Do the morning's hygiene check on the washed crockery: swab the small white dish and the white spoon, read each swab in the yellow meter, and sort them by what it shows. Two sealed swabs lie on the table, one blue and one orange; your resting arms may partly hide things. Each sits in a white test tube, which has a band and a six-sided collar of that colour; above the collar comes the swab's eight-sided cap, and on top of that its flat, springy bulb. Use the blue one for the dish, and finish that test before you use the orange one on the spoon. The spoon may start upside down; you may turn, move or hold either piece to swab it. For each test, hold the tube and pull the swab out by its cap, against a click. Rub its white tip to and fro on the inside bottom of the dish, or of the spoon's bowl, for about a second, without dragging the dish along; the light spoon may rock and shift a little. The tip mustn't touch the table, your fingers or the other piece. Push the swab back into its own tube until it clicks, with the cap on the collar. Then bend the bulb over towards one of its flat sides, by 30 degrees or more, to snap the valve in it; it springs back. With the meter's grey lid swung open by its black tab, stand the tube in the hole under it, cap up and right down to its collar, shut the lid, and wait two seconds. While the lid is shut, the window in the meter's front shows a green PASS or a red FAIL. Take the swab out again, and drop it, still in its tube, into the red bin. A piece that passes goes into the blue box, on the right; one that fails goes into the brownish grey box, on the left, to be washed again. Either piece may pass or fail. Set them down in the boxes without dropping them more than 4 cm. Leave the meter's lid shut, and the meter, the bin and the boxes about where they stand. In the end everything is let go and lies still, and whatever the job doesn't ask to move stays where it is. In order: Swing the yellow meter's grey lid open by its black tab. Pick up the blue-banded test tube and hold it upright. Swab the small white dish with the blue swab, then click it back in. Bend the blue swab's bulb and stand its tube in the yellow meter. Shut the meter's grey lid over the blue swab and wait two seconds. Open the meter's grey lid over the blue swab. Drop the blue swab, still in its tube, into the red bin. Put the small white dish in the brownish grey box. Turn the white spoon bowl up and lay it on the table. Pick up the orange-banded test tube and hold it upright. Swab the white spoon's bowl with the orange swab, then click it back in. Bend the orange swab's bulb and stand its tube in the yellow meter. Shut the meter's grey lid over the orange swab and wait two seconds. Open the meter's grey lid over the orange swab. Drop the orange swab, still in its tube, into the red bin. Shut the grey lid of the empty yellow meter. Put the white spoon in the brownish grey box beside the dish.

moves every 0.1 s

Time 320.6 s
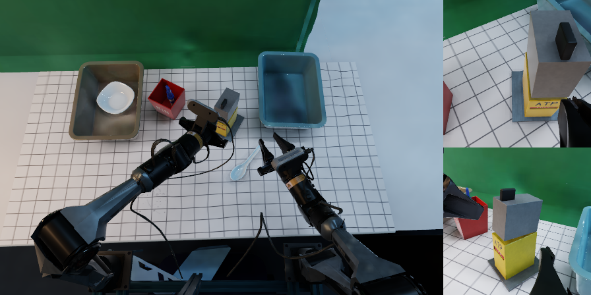C571 R532676313456514589590500544039 L495681327538563568587501450003

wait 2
L504504505
L507507510
L512502520501500499500
L515495528502500499500
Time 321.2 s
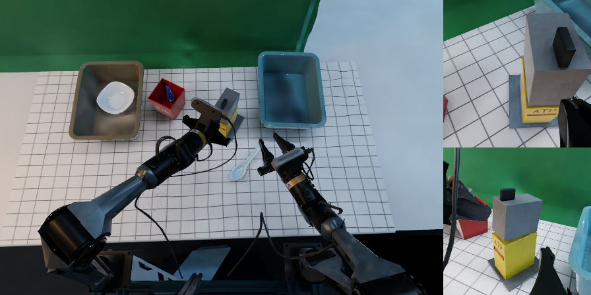C571 R532676313456514589590500544039 L498682330539562568586501449003

L515484531503501498500
L513477531504501498500
L512479532503500498500
L513481534503500498500
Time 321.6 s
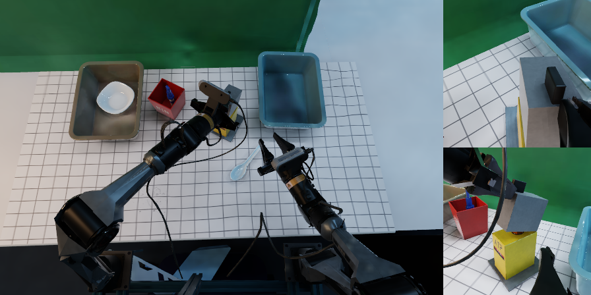C571 R532676313456514589590500544039 L504674340544556570585500447003

L513488536503501499500
L514493537503501499500
L515499538503501499500
L514503538503501498500
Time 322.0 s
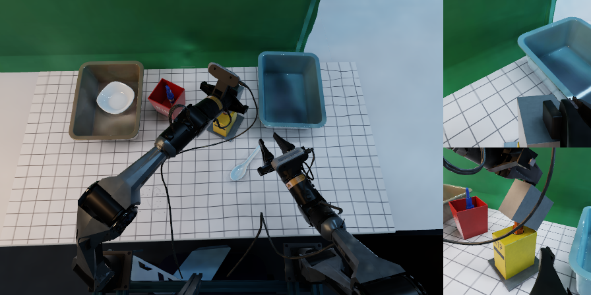C571 R532676313456514589590500544039 L511670351548551572583500445003

L506506528
L503510526501500500500
L502512526501499500500
L502513526501499500500
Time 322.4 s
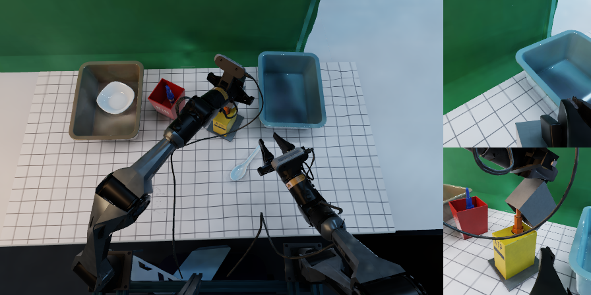C571 R532676313456514589590500544039 L516670358551546573582500443003

L498513520
L496515517499499501500
L495516515
L495518515499499501500
